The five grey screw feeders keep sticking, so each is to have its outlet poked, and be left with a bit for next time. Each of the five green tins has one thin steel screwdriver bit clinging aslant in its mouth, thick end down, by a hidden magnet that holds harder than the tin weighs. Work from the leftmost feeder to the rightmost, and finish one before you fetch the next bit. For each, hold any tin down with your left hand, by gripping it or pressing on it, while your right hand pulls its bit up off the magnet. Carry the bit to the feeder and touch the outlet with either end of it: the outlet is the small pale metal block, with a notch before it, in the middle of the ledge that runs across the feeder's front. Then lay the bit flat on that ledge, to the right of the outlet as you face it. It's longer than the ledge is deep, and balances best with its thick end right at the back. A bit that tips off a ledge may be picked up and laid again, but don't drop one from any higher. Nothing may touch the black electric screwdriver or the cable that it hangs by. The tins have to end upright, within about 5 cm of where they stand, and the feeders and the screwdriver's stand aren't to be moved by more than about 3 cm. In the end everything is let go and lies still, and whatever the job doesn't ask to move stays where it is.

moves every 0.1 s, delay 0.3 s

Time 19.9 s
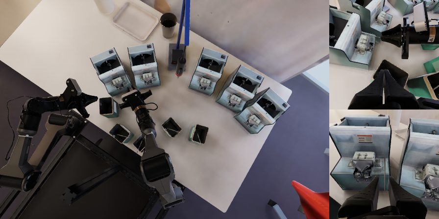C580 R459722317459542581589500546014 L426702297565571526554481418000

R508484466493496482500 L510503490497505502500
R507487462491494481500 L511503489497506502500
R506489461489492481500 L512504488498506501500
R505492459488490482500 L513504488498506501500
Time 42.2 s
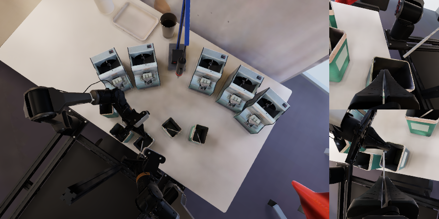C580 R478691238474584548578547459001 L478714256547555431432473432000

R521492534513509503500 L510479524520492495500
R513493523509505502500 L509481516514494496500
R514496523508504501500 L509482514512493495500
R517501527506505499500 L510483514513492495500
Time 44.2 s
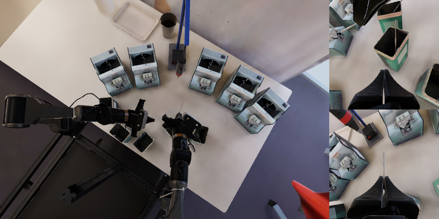C580 R518703282503568573579543456001 L489710276574567501477526406000

R529508526502495482500 L519485497489494486500
R529508526502496483500 L520485496489495487500
R528507524502496484500 L519485496489496488500
R520502518502497488500 L515485497492497491500
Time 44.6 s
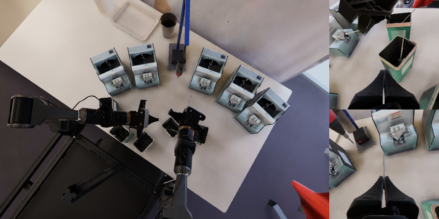C580 R527709289511568573587529460001 L494710276581558504490521403000

R516500515502497490500 L513485497493498492500
R514499514502498491500 L513485497493498493500
R514499513502498491500 L513484497493498493500
R513498512502499492500 L513483497494499493500
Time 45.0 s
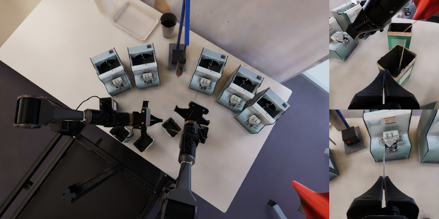C580 R535715295518567572592516463001 L498710275585552503496512401000

R511496510503500494500 L513481497495499493500
R510495510503500495500 L513480498496499493500
R509495509503500495500 L513479499496499493500
R509495509503500495500 L513480499496499493500
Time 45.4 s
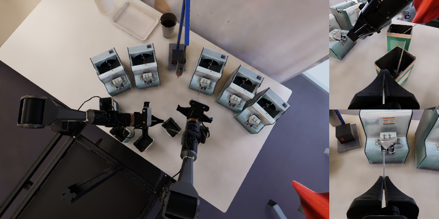C580 R539718297521566572594507467001 L499711274586551501497507400000

R509495509503500496500 L513480499496499493500
R508494508503501497500 L511480499497499493500
R505492507503501498500 L510480500498499494500
R503491506503500498500 L509480500499500494500
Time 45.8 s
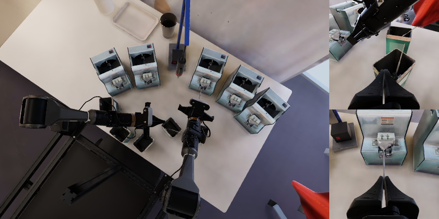C580 R542719298523566572595502468001 L500711274587549500498503400000

R502491506503501499500 L509481500499500495500
R502491505503501500500 L509481500499499495500
R502490505503500499500 L508481501499499495500
R501492504 L506485501499500496500
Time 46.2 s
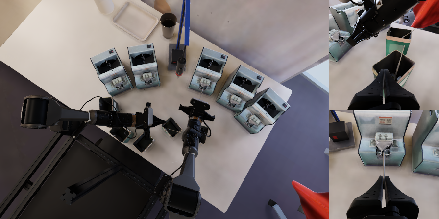C580 R543720299524565572595501468001 L501711273588548500498502400000

R501494503 L503489501
R501496502 L502492501
R500497501 L501495501
L500498501
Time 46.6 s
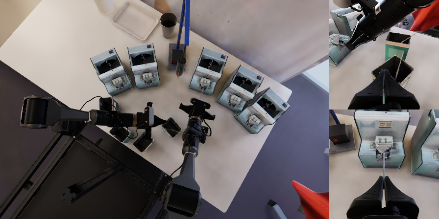C580 R543719300524564573595501468001 L503708273589546499499501400000

hold
hold
hold
hold
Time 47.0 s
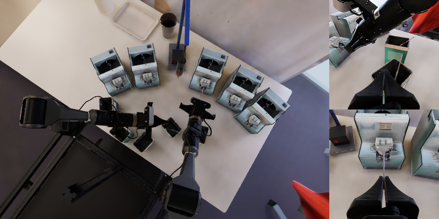C580 R543718300524564573595501468001 L503706273590544499498501400000

R502504507
R504509514501501500500
R506509519
R506510519
R504507514
R502506509
R502505507
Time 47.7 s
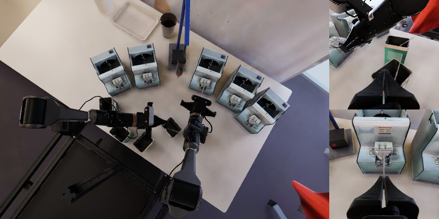C580 R545719305525562574594501467001 L503706273590544499498501400000

R502505507
R503505500
R503506493
R512507489502502499500
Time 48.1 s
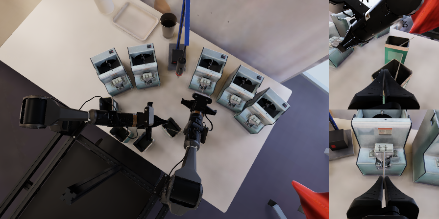C580 R545719306525563574594501467001 L503706273590544499498501400000

R520509486503503498500
R524510492504504498500
R524511500504504499500
R516511502502503499500
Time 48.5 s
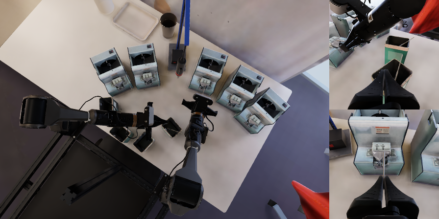C580 R547720304526561574594501466001 L503706273590544499498501400000

R509511507501502500500
R505508512501502499500
R504507515502502499500
R503507513
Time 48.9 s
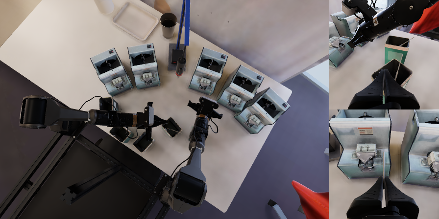C580 R554722304531557576593501462001 L503706273590544499498501400000

R501506509
R500507507500501500500
R500508507
R500508508500502500500
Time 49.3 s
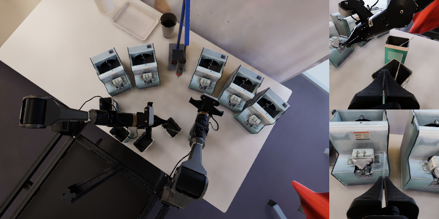C580 R557722308533555577592501460001 L503706273590544499498501400000

R500509506
R500509504
R499509502
R499509501
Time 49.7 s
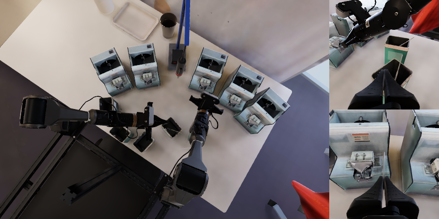C580 R557723310534554577591501459001 L503706273590544499498501400000

R498508500
R498507500
R498506500499500500515
R498506500499500500515
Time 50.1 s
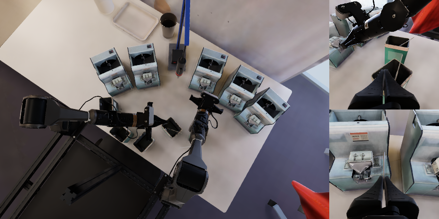C580 R557724311535554577591501458001 L503706273590544499498501400000

R498507500499499500509
R498507500
R498506499
R498504499
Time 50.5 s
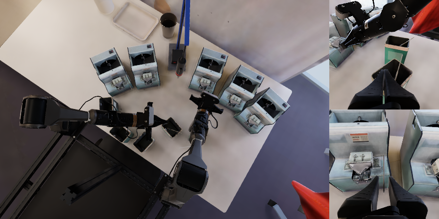C580 R558724311535553577591501458015 L503706273590544499498501400000

R498503499
R499502499
R499502499
hold
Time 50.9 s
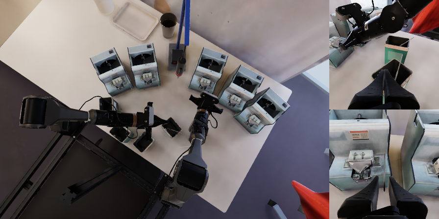C580 R557725311535554577591501459015 L503706273590544499498501400000

hold
hold
hold
hold
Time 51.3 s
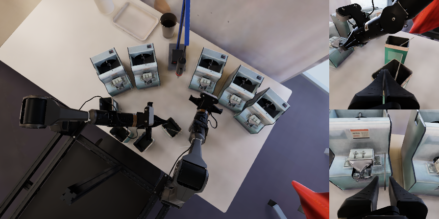C580 R557726311534554577591501459015 L503706273590544499498501400000

R499494497
R497488493
R495480489498498498500
R493472486497496496500
R491473485494493493500
R489476484493492492500
R488480484491490491500
R487483484489488491500
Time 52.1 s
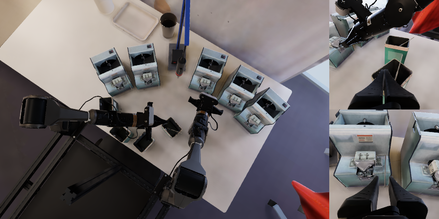C580 R555720308534554577592497462015 L503706273590544499498501400000

R486486485488487490500
R486488485487486489500
R486488485487486489500
R486488485487485490500
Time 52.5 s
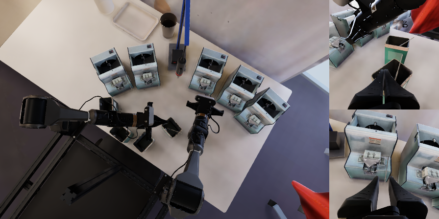C580 R552713303530557576595485473015 L503706273590544499498501400000

R485488485487484490500
R484488486487484490500
R483489485487483492500
R483489484487484493500
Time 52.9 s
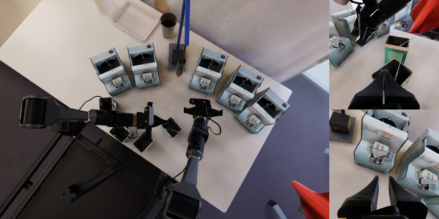C580 R547711299525565571595471492015 L503706273590544499498501400000

R483490483487482492500
R483490482487482493500
R482490480487480493500
R481490479488480494500
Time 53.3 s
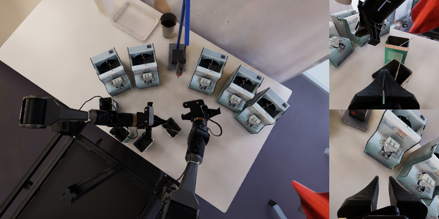C580 R543709295520572566592463513015 L503706273590544499498501400000

R480491478488480495500
R480491477488480496500
R481492476488479497500
R480492474489478497500
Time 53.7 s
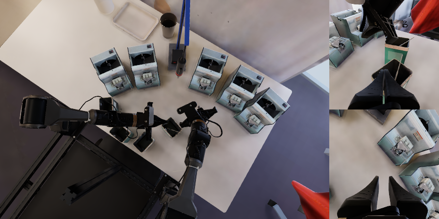C580 R537707288512581557582460540015 L503706273590544499498501400000

R480492473489478497500
R481492473490478497500
R482493472490477497500
R482493471490477498500
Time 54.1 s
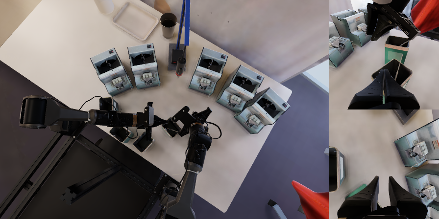C580 R531705281504588548568463563015 L503706273590544499498501400000

R482494470490478499500
R483495472491481500500
R485496476493484500500
R487497480494487501500
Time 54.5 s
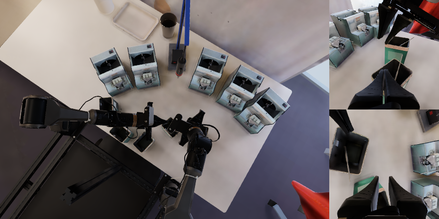C580 R526705272497593537548469582015 L503706273590544499498501400000

R489498483495489502500
R489499485495491502500
R490499486496493502500
R490500486496494502500
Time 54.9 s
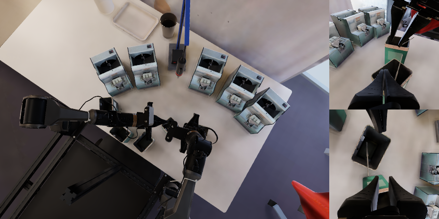C580 R523704266493595529533474591015 L503706273590544499498501400000

R491500486496494502500
R491500486496493502500
R492500488496494502500
R493499491497496502500
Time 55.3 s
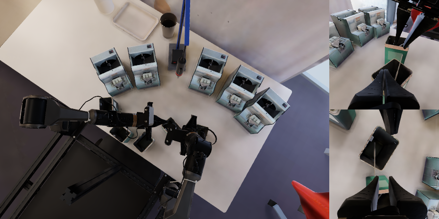C580 R522705263491596526527477594015 L503706273590544499498501400000

R494498493498498502500
R494498494
R494498494
R494498494
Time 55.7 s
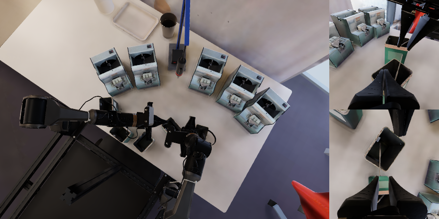C580 R521705262490597523523479595015 L503706273590544499498501400000

R495498495
R497499497
R498500499
hold
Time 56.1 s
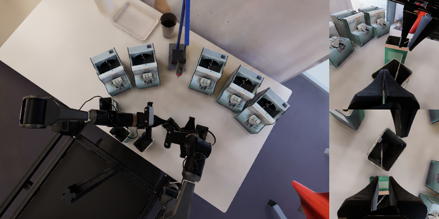C580 R520705261489597522522480596015 L503706273590544499498501400000

hold
hold
R499507502 L503507501
R497514503 L506513502501499500500
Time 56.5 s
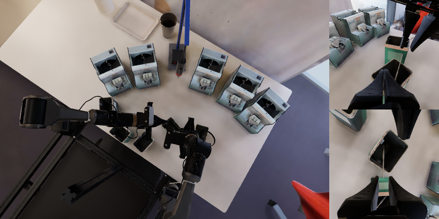C580 R519705260488597522522481596015 L503706273590544499498501400000

R496519506 L508517502
R498521509 L509518502
R499520510 L507515501
R500517509 L506513500
R501513508 L504511500
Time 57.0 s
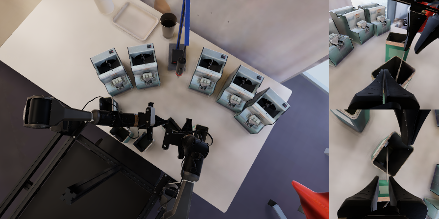C580 R518708259487597520521483596015 L504710273589546499499501400000

R501509507 L503510501
R501506506 L501509500
R501504505 L500507500
R502504504 L500507500
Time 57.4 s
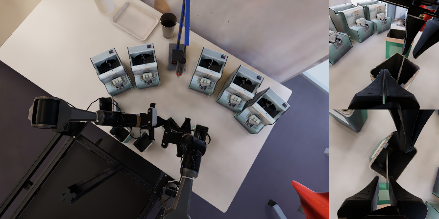C580 R517713261487597521521482596015 L506714273589545500499502400000

R502504504 L499507500
R502503504 L499507500
R501501502 L499507500
R500500501500500500485 L499507500
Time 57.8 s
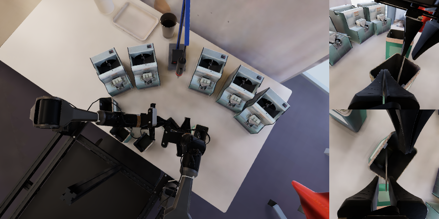C580 R517714261487597521521482596015 L506715273590544500499502400000

R500500500500500500485 L499507500
R502496500 L498507501
R503492499 L498506500
R506482497500500498500 L498506500
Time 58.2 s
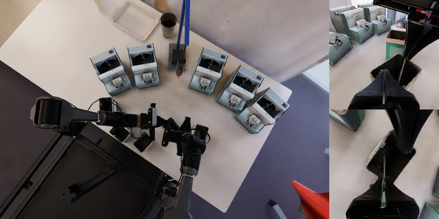C580 R517715262488597521521481596002 L507715274590543500499502400000

R509473496501500496500 L498506500
R513465493502504495499 L498506500
R515462489503507495499 L498505500
R516466490504513496499 L498499500
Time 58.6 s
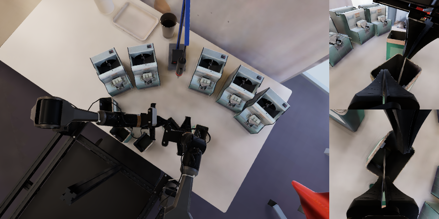C580 R518713262488597522521481596002 L507715274591542500499502400000

R517470493505518498499 L498493500
R519476499505522499499 L498485499
R521481502506523499499 L499476499500500499500
R521486505506523500499 L503472499
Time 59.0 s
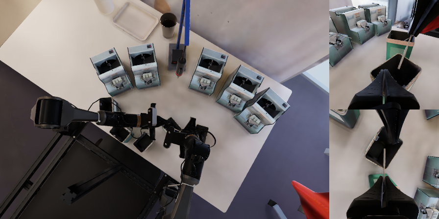C580 R522702261494596526528476593002 L507715274590543500499502400000

R522489507506522500499 L507466500499499495500
R524491512507522499499 L511463500499498494500
R525493515507522499499 L514460499499498493500
R526497517507523500499 L516460498499499493500
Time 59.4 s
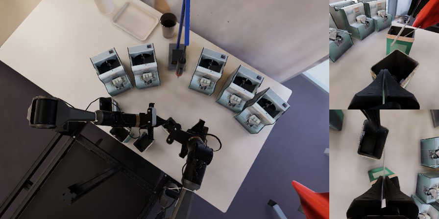C580 R527699261500595531550474582002 L505715274588548500499502400000

R527501517507523500499 L517462496499499493500
R527503518507523500499 L518464496498499494500
R528504518507523501499 L519466496498499495500
R528506518507523501499 L520470496498499497500
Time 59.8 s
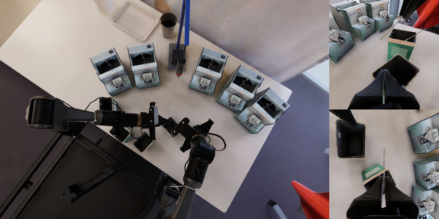C580 R533698266507593536569470566002 L507711274587550502502501400000

R528507518507524502499 L521474495498500498500
R528507517508524502499 L521477495497500498500
R529507517508524502499 L521477495496500498500
R529507516508523502499 L521478495496500499500
